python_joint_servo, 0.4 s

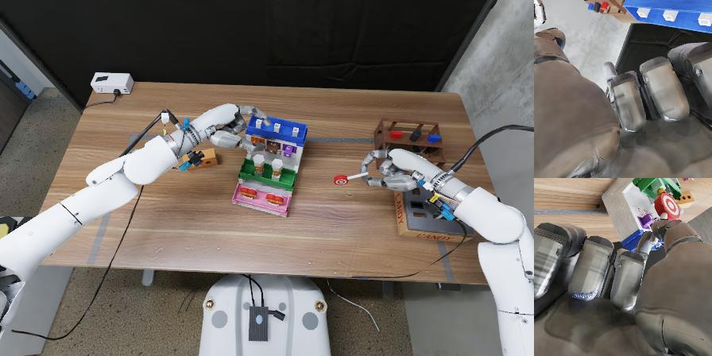R joints -68 -42 18 -111 0 5 44, 495 -237 226, 1 67 -74, -100 7 4, 3, tips -55 -158 224, -55 -168 225, -28 -145 132, -7 -147 129, 13 -153 122. L joints 10 61 63 -101 -22 -14 -2, 565 13 285, -12 -79 -60, 98 -19 6, 53, tips -72 137 220, -74 203 220, -33 152 123, -12 153 120, 8 159 113. Camera 157 1 848, 46 0 -89, 1 -100 0
right.servo_j([-1.180, -0.733, 0.309, -1.939, -0.006, 0.093, 0.769])
right.gripper.move(0.003)
right.move_thumb(-0.055, -0.158, 0.224)
right.move_index(-0.055, -0.168, 0.225)
right.move_middle(-0.028, -0.145, 0.132)
right.move_ring(-0.007, -0.147, 0.129)
right.move_little(0.013, -0.153, 0.122)
left.servo_j([0.178, 1.061, 1.104, -1.764, -0.384, -0.243, -0.036])
left.gripper.move(0.053)
left.move_thumb(-0.072, 0.137, 0.220)
left.move_index(-0.074, 0.203, 0.220)
left.move_middle(-0.033, 0.152, 0.123)
left.move_ring(-0.012, 0.153, 0.120)
left.move_little(0.008, 0.159, 0.113)

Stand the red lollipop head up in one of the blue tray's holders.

right.servo_j([-1.084, -0.561, 0.248, -1.794, 0.208, 0.161, 0.754])
right.gripper.move(0.000)
right.move_thumb(-0.055, -0.157, 0.225)
left.servo_j([0.311, 0.831, 1.104, -1.759, -0.480, -0.293, 0.232])
left.gripper.move(0.041)
left.move_thumb(-0.070, 0.142, 0.219)
left.move_index(-0.071, 0.196, 0.220)
